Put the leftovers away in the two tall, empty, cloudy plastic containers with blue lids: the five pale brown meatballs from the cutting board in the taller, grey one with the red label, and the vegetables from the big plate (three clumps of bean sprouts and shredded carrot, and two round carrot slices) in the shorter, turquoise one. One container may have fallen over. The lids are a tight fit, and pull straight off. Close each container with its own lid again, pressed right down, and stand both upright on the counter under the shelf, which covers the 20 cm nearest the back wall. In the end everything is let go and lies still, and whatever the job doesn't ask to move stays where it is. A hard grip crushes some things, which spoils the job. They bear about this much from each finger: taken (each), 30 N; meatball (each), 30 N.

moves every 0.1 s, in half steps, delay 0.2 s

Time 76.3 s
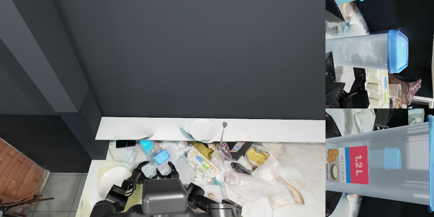C550 R506812375444525579582500558088e597751280 L499797365572531562564503423103e429757245

L546510539
L544508538
L525502524500500500460e499504532
L509498509500500500460e488500517
L498500502502500502460
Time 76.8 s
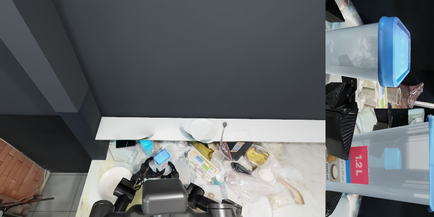C550 R506812375444524579582500558088e597751280 L510800375572530562564503423101e433760256

L500500500500500500460
L500502500500500500460
L500502500500500500460
L500502500500500500460
L500500500500500500460
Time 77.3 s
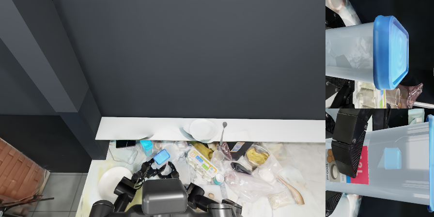C550 R506812375444524579582500558088e597751280 L510799375572530562564504423066e432760258

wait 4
R500500498500500500516
R500500498500500500516
R500500498500500500514
R502504498500500500507 L500496500e479496510
R518498476 L500496500e475496513
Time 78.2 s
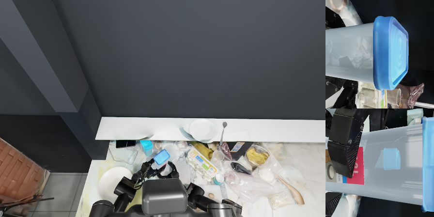C550 R505811375444524579582500558099e598750280 L510800375572531562564503423066e431760258

R531490453
R548476441498494496500 L502496502
R552462440495488494500
R558430462495468488500 L500500484500512498490
R556404478494452484500 L499504468498522500490e455488517
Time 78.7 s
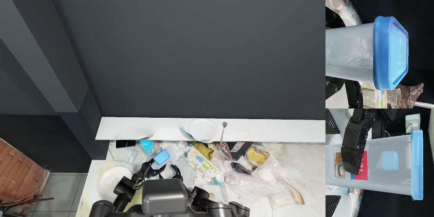C550 R512807366442525578580499560103e607744277 L510800375572530562564504423066e428760259

R563380504498446482500e592368517 L491512453498532502490e446484524
R555376504496440480500e568378513 L492510441498542502490
R533388505496440478500 L490514439496544502490
R508400503498438478500 L490512443498542500490
R480416498498436480500 L489510457500532500490
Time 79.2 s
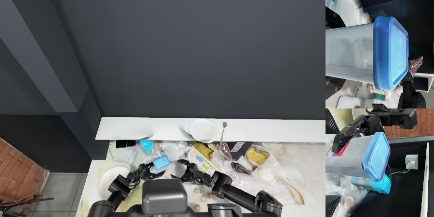C550 R524784359417541539542497591103e628718280 L511801363587530538540501408066e420757263

R464428498498438482500 L491510469498524502490
R456444499499450486500 L494504484498512502490
R462454504501462490500 L496502500
R480476502499480494500
R493490507e489510509
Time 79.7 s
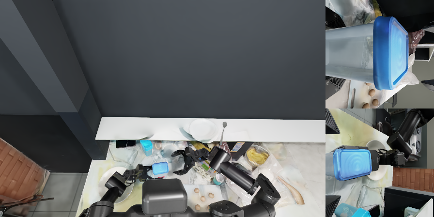C550 R519768355418556490488500599103e625715293 L509802354593531517518501402066e416755269

Re496510498
hold
hold
R475514495
R453528491500500502500
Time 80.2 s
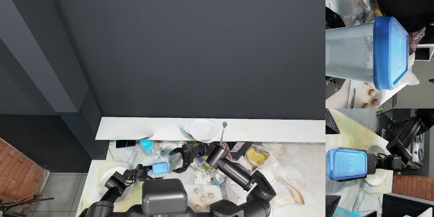C550 R517766355419557486483500599103e622717298 L509802354593531517518501402066e415755269

R438534484
R436538483
R444532486
R457524488
R479514496500500500460
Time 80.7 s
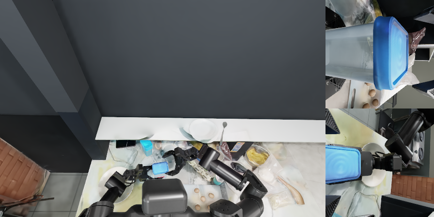C550 R505773353419557486483500599103e617723301 L509802354593531517518501402066e415755269

R494506497500500500460e492514497
R500502500500500500460e495510494
R498498498498500502460
R498498498498500502460
R498498498498500502460
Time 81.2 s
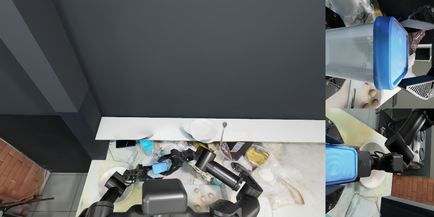C550 R501775352419557486483500599076e614726301 L509802354593531517518501402066e415755269

R498498498500500500460
hold
hold
hold
hold
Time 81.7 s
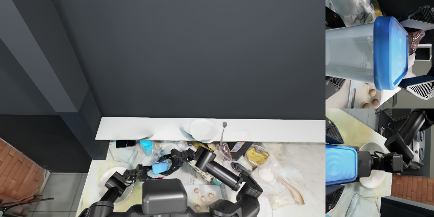C550 R501775352419557486483500599076e614726301 L509802354593531517518500402066e415755269

R498490498
R498480498
R500464500
R504458502
R506474503
R509494509
R509502507
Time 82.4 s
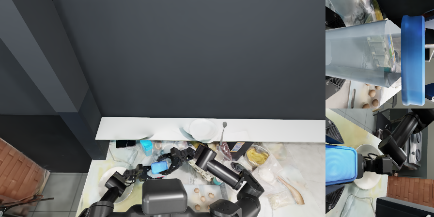C550 R500768351418556485482500598076e614725302 L509802354593531518518501402066e415755269

R509502507
R509502507
R509502507
R505502506
R502502504
hold
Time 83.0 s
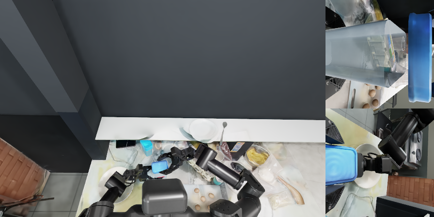C550 R500768352419557486483500599076e615724302 L509802354593531518518501402066e415755269

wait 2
Re489526487
Re477550476
R493498495e467562471
Re462564468
Re456566466
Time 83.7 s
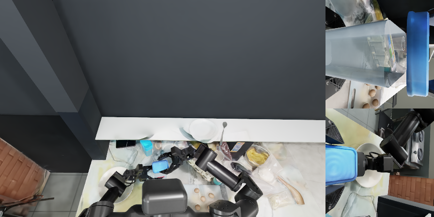C550 R501768352419557486482499598076e612729300 L509802354593531518518501402066e415755269

Re450568463
R506502503e442570460
R508502503e435568458
R508502503e440560462
R508502503
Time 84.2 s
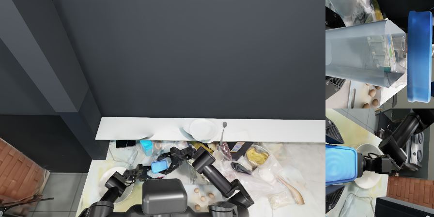C550 R500768352419557485481499598076e604741294 L509802354593531518518501402066e415755269

R508504503
R510504503
R506504501
hold
hold
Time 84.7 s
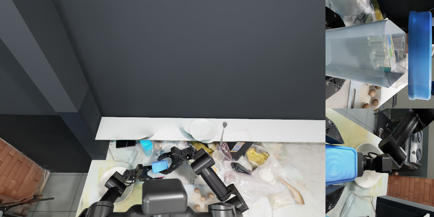C550 R500768352419557486483500598076e598747291 L509802354593531518518501402066e415755269

hold
hold
hold
hold
R503486472
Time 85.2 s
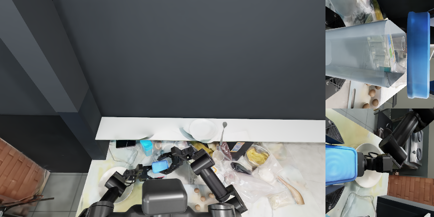C550 R501768352419557486483500599076e597748289 L509802354593531518518501402066e415755269

R506472441
R511464408500502500490
R515462390500504500490
R520506387500506500490
R527550395500508500490
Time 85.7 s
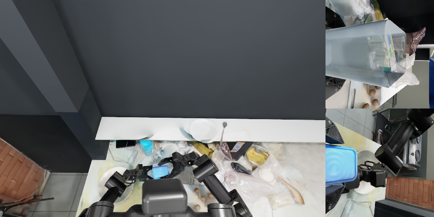C550 R502762339419557487485500599076e602747280 L509802354593531518518501402066e415755269

R531588408496510498490
R532606422494510499490
R533618432494508499490
R532624440494508497490
R529626467494508497490
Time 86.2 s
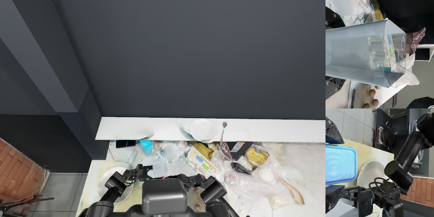C550 R508778318417556495492498600076e609742252 L509802354593531518518501402066e415755269

R523626492496508498490
R515622525498506500490
R509616545
R506598554500504500490
R505586546
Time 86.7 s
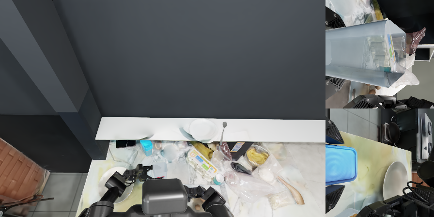C550 R514809316418557498498501600076e606743245 L509802354593531518518501402066e415755269

R501562526
R499544512
R498522504
R498506502
hold
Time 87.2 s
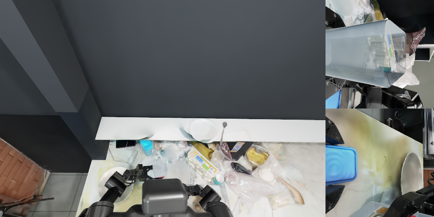C550 R515826322418557499500501600076e599750254 L509802354593531518518501402066e415755269

hold
R500502502500500498522
R500500502500500498522
R500500500502500500519 L516502502513494507490
R500498500502500500509 L531506505523488512490
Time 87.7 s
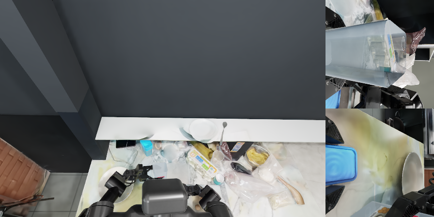C550 R515827323418558499500501600082e599750254 L509802354593531518518501402066e416755269

R514472499 L552504499532484515490
R526444501 L560508500538478522490
R565444505499512494460 L568506497540478522490
R595456504499522488460 L570506495542478520490
R617474502496528482466 L570506497542478522490
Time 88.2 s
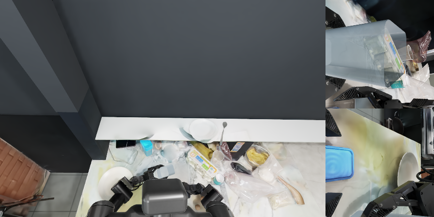C550 R519820324419558501502500600094e603746251 L518805358583537542531533411066e420757263

R625484503494534483484 L572506497540478522490
R631490500494536481495 L572504499540478520490
R631492500494534481500 L570508499540478520490
R629490501494534483500 L570510499540478520490
R629490503494536481500 L570508501540478522490
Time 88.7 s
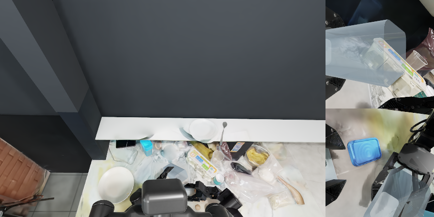C550 R549814326431570520530502595057e614732238 L534806360562529573535573441066e435761257

R605492501496530484500 L559504502532482517490e576504532
R579492502499522488500 L550502501523486512490e558502540
R542496502497512494500 L527498505515494508490
R512496501 L516494502
L500496502
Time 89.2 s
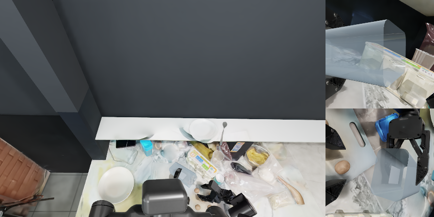C550 R575812327448579533553500585056e614724228 L546809361544514589530591470066e453762260

hold
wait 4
R491518507
R481536514
R478546518
R478546520
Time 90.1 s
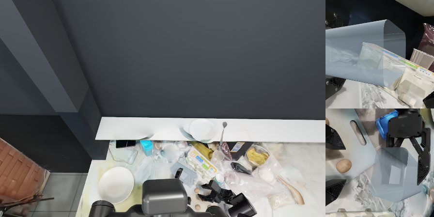C550 R575814327448579533554500584056e614725229 L547808361544513589529591472066e455762261

R482538518
R485532514
R493518509502498502494
R496504504502500502494
R500500502502500500487
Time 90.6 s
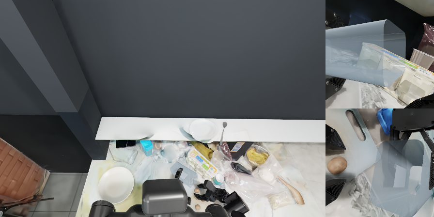C550 R571824331448579533554500584055e612731234 L547808361544513589529591472066e455762261

R500500502500500500487
R500500502500500500487
R500500502500500500487
R500500500500500500487
R500500500500500500487
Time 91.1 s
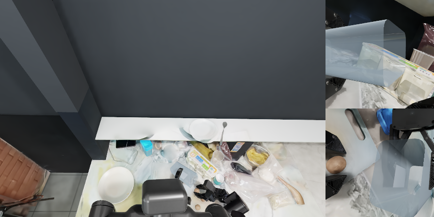C550 R570824331448579533554500584038e612732235 L547808361544513589529591472066e455762261

R500500500500500500487
R500500500500500500487
R500500500500500500487
R500500500500500500494
R500500500500500500494
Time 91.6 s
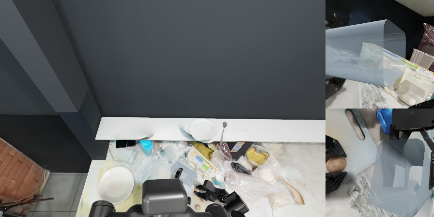C550 R570824331448578533554500584027e612732234 L547808361544513589529591472066e455762261

R500500500500500500494
R500500500500500500504
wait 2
R502466498502502500500
R506430497502504502500
R496394504514514515500
R487374511523526526500
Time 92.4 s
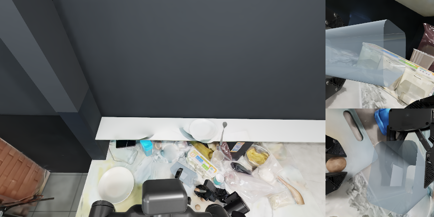C550 R570820331448578534555500584028e611731232 L547808361544513589529591472066e455762261

R480394516521528526500
R474414525521526524500
R465470534511514513500
R462524538502504504500
R458538543
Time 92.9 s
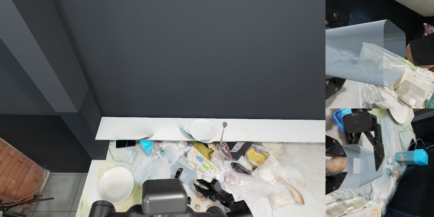C550 R565795336443559556570499572027e602729219 L547808361544513589529591472066e455762261

R460536540
R476518525
R491504509
hold
hold
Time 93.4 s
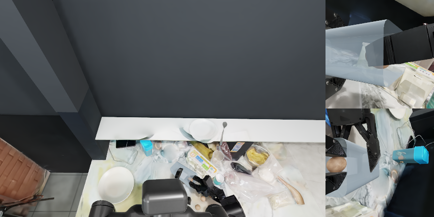C550 R557801344442558557570500571027e601736225 L547808361544513589529591472066e455762261

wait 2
R500500502500500498514
R500500500500500500512
R500498500500500500509
hold
R518478478
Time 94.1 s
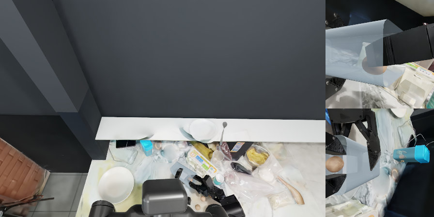C550 R557802345443559558571499571036e601736225 L547808361544513589529591472066e455762261

R538458458
R571472444497498494518
R594492440493494489517
R613528442486490483513
R619552449484486480505
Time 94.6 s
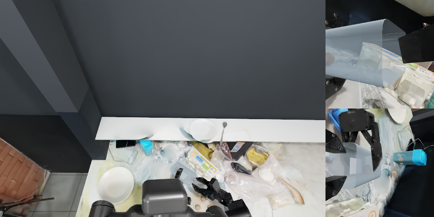C550 R566795336442560555568499573047e603729220 L547808361544513589529591472066e455762261

R622562453484484478500
R618560454486482477500
R599550464488486483500
R579540472491492487500
R545520489495496490500
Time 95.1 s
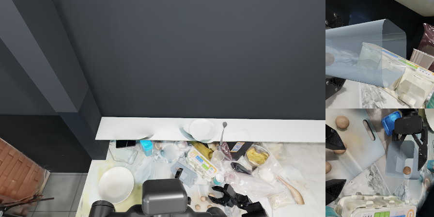C550 R593808322446575537556500583056e611722222 L547808361544513589529591472066e455762261

R516504498
R504498504
R504500502
R506502501
R506502501
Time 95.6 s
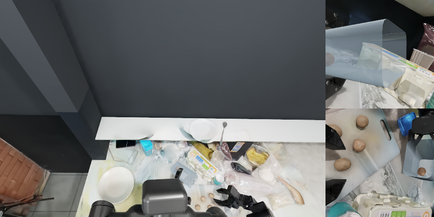C550 R600811320448579533554500584056e614721225 L547808361544513589529591472066e455762261

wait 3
R493518507
R483536512
R475546511
R475548513
R479540512
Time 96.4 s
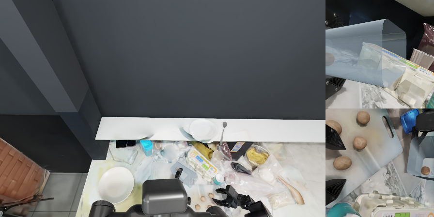C550 R599816321449579533554499584056e614723227 L547808361544513589529591472066e455762261

R483532510
R490518505500500502494
R494506501500500502494
R496500500500500502487
R496500500500500502487
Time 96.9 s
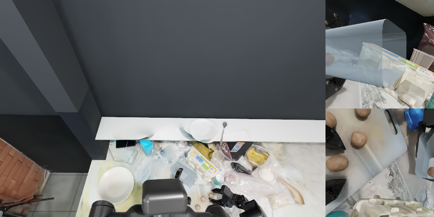C550 R596824323449579533554500584053e613728231 L547808361544513589529591472066e455762261

R496500498500500502487
R496500498500500502487
R496500498500500500487
R498500498500500500487
R500502498500500500487
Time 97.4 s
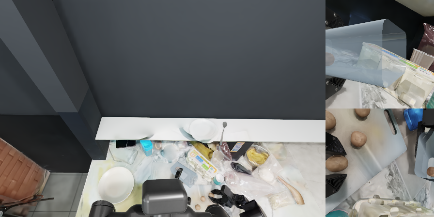C550 R596824323448579533554500584033e613728231 L547808361544513589529591472066e455762261

R500502500500500500487
R500500500500500500487
R500500500500500500494
R500500500500500500494
R500500500500500500494
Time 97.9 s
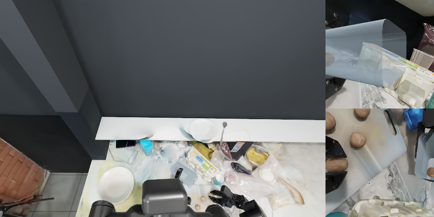C550 R596824323448579533554500584025e613728230 L547808361544513589529591472066e455762261

R500500500500500500504
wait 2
R502470500
R502442498500502502500
R471426511507508507500
R438424521511514513500
R418424527516516516500
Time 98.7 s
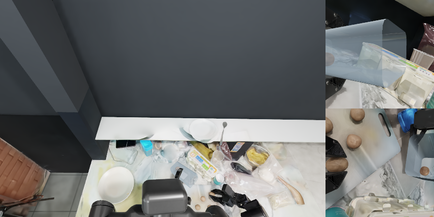C550 R595817324447578535555500583026e612726227 L547808361544513589529591472066e455762261

R415424529516518516500
R415424529514518519500
R413424531516518518500
R425460536511514513500
R431494537505506510500
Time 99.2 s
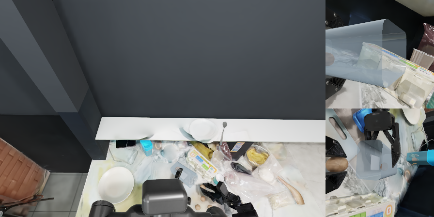C550 R574797331444564553568498573026e602727218 L547808361544513589529591472066e455762261

R446518542
R454528541
R464532538
R466530536
R480516520
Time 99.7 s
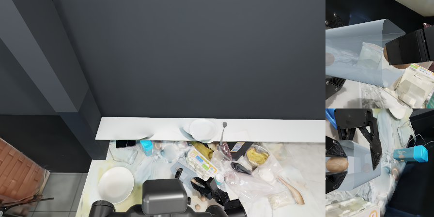C550 R560799341444559558572500570026e597735220 L547808361544513589529591472066e455762261

R493504507
hold
hold
R500500500500500500514
R500500500500500500512
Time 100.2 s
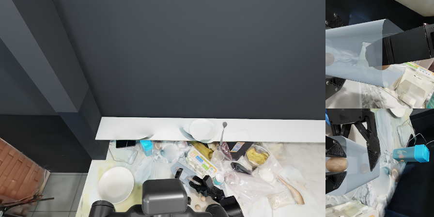C550 R557802344443559558571500570026e597738224 L547808361544513589529591472066e455762261

R500500500500500500509
hold
R516484482
R531466465
R551468446498498496520
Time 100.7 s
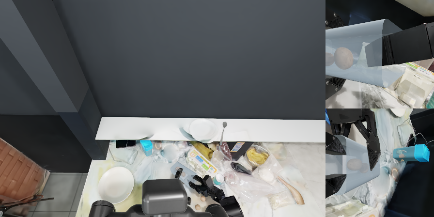C550 R558801344443558558571500570036e597737224 L547808361544513589529591472066e455762261

R564474435495496492519
R571516428488490485514
R573552426484482480505
R573566426482480478500
R571564430482480480500
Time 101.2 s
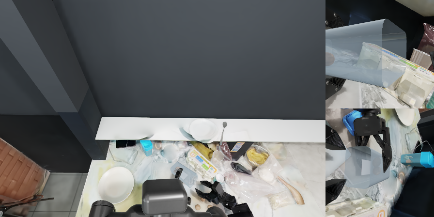C550 R571798329444565551566499575055e600727216 L547808361544513589529591472066e455762261

R556552444486484483500
R546540457489488487500
R522520476493494493500
R509506493
hold
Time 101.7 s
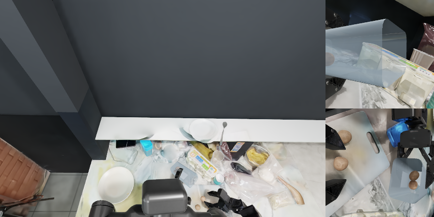C550 R584811315448578534554500584056e607721218 L547808361544513589529591472066e455762261

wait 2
R494520505
R485538510
R475546515
R476548517
R481540514
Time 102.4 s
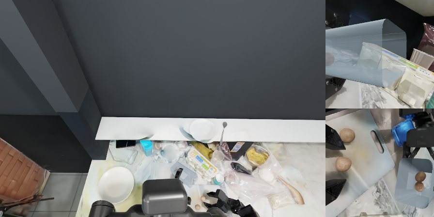C550 R583817315449579533554500584056e608723219 L547808361544513589529591472066e455762261

R485532510
R491516507500500502494
R494504505500500502494
R498498502502500502487
R498498500500500502487
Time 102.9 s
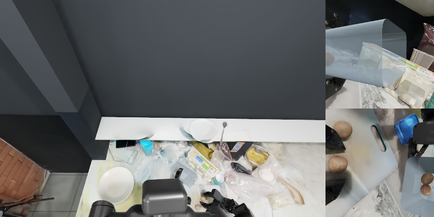C550 R580825318449579533554500584053e607728223 L547808361544513589529591472066e455762261

R500500500500500500487
R500500500500500500487
R498500500500500500487
R498500500500500500487
R500500500500500500487
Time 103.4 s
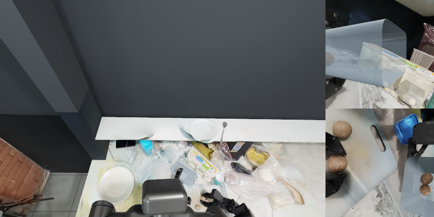C550 R580825318448579533554500584033e607728223 L547808361544513589529591472066e455762261

R500500500500500500487
R500500500500500500487
R500500500500500500494
R500500500500500500494
R500500500500500500494
